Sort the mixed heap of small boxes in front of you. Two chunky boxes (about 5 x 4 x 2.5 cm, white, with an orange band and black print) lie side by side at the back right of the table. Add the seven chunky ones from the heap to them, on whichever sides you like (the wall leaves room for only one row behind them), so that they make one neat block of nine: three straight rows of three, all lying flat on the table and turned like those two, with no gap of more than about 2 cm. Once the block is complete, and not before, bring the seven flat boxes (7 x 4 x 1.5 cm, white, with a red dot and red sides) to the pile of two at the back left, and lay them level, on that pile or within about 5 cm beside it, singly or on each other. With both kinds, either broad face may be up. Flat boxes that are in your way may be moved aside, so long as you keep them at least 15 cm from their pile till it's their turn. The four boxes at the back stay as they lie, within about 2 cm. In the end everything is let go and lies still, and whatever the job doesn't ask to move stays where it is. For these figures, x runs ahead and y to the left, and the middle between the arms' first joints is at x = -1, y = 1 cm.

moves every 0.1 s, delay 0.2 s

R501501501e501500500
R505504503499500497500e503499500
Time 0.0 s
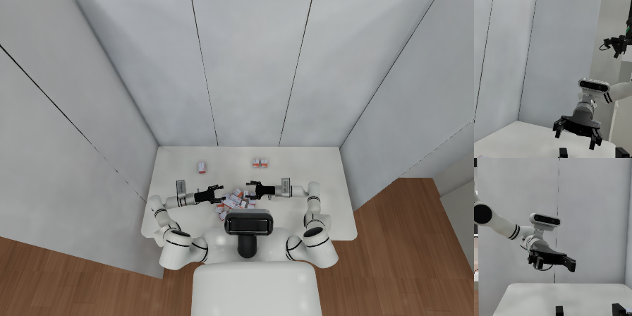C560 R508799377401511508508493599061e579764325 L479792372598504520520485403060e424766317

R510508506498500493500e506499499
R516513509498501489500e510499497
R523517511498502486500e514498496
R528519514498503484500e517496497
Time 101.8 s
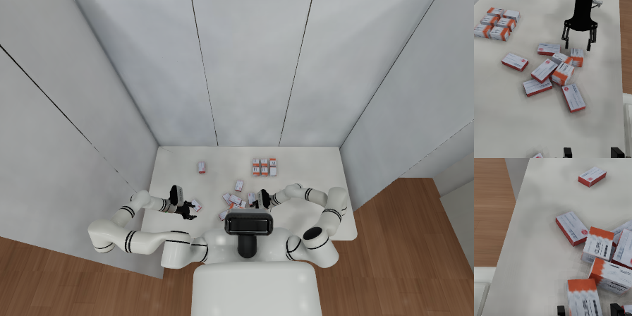C560 R514840360442581495492500600057e598742337 L440810353554584511520500402050e383713300

R494506499
R497503500501499499464
R499501500501499499464
R499500501501500500473
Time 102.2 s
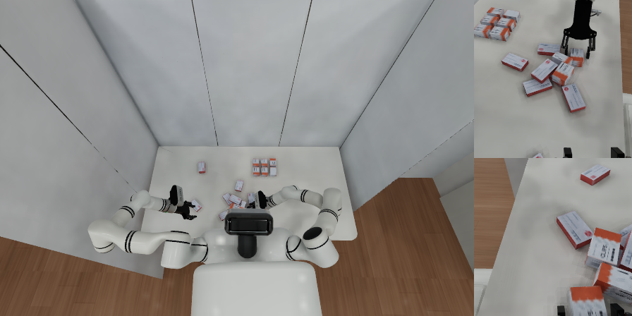C560 R512844360443582495492500600048e595745337 L440810353554584511520500402050e383713300

R500500500500500500489
R500500500500500500490
R500500500500500500490
R500500501500500500490
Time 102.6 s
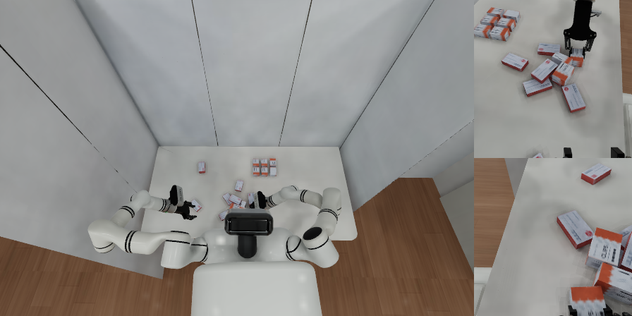C560 R512844360443582495492500600032e595744338 L440810353554584511520500402050e383713300

R500494500
R500488500
R501482501
R502479502
R501476502
R502474503
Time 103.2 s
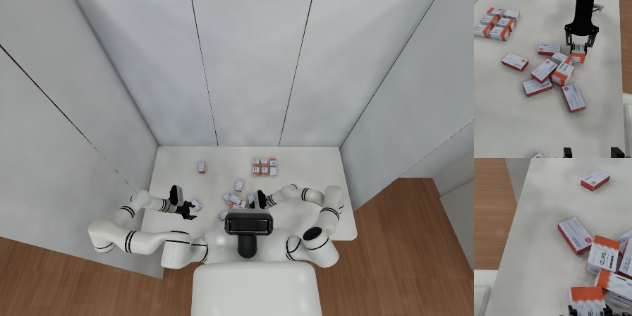C560 R511836359442582495492501600032e597739339 L440810353554584511520500402050e383713300

R502484503
R502495503
hold
hold
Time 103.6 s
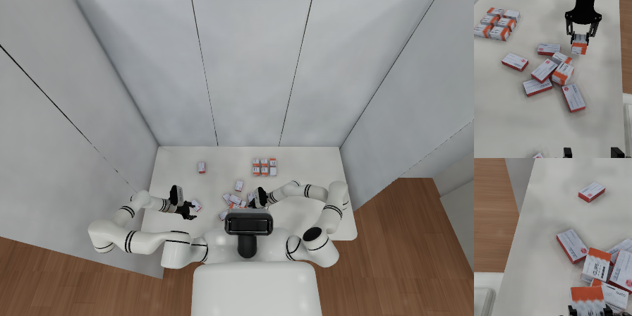C560 R511831360443582495492500600032e598734341 L440810353554584511520500402050e383713300

hold
R503499510499507497490
R505497520498514494490
R504495526500516493490
R504495525500516493490
R504495522500515493490e491491508
